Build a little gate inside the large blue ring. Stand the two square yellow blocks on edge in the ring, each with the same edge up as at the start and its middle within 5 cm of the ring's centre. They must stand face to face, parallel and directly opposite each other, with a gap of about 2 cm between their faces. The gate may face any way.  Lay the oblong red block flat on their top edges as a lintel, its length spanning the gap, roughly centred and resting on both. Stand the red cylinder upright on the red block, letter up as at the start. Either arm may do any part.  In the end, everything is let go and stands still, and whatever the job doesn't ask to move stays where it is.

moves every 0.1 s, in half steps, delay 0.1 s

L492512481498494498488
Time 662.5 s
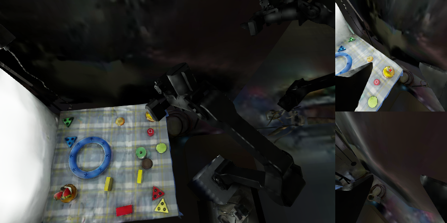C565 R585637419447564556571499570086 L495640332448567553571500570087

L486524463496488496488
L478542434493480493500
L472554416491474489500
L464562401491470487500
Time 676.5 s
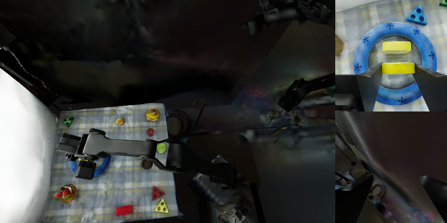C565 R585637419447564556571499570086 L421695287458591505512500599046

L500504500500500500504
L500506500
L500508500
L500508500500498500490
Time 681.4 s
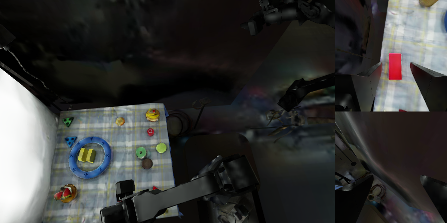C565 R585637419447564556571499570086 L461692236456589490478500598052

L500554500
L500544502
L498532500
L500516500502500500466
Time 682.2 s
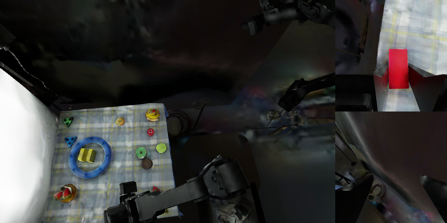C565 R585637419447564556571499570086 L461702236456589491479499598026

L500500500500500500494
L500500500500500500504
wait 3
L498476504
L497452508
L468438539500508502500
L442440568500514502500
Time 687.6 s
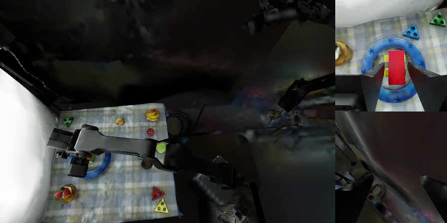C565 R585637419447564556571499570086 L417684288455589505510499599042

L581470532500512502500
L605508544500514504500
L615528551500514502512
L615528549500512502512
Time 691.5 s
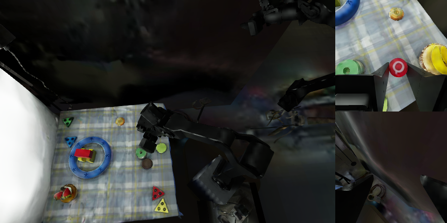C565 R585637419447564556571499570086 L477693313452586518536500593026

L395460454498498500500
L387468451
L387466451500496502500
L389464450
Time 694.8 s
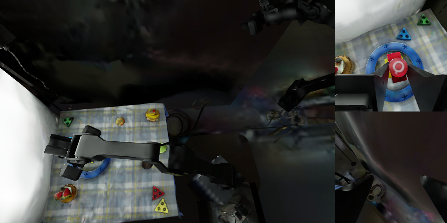C565 R585637419447564556571499570086 L416681288451586516530500595026

hold
hold
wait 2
L500502500500500500523
L500500500500500500523
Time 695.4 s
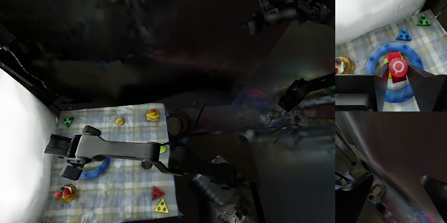C565 R585637419447564556571499570086 L416681288451585516530500595029

L502502500500500500515
hold
hold
hold
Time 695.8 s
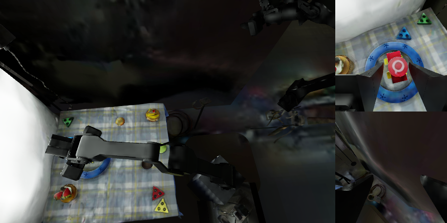C565 R585637419447564556571499570086 L416682288451586516531500595047

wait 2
L504480500
L508460499
L540450494
L569452489
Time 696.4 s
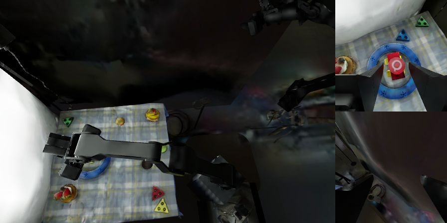C565 R585637419447564556571499570086 L418677287451586516530500595047

L587466488
L589476487
L571486491
L552492493
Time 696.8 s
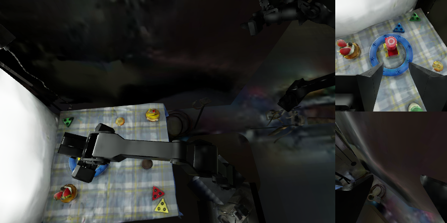C565 R585637419447564556571499570086 L434669285450585516530500595047

L524496498
L508500499
hold
hold
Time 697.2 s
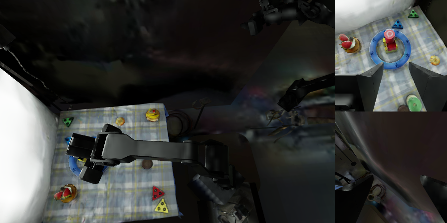C565 R585637419447564556571499570086 L438668284450585516530500595047

hold
hold
hold
hold
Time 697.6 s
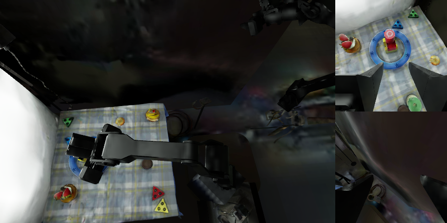C565 R585637419447564556571499570086 L438668284450585516530500595047

hold
hold
hold
hold
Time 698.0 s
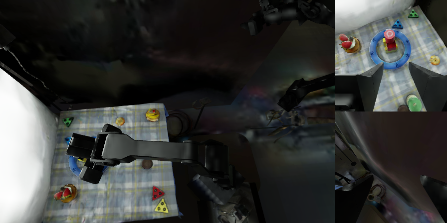C565 R585637419447564556571499570086 L438668284450585516530500595047

hold
hold
hold
hold
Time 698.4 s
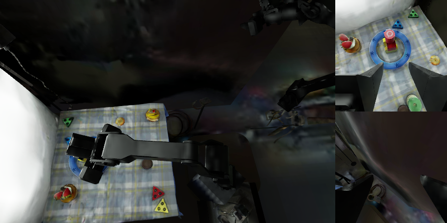C565 R585637419447564556571499570086 L438668284450585516530500595047

done
